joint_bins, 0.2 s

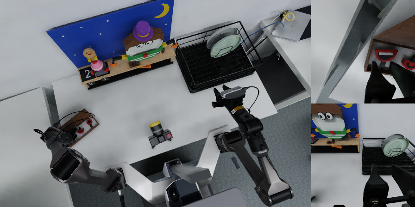R joints 0 29 -31 -1 34 1, 219 -292 268, 88 0 -47, 1 -100 1, 35. L joints 34 106 -58 -1 47 1, 261 470 23, 0 -1 -100, 54 -84 0, 34. Camera 23 72 1080, 26 -8 -96, -32 -95 0

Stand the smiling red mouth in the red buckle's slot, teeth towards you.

128 128 128 128 128 128 88 128 128 128 128 128 128 82
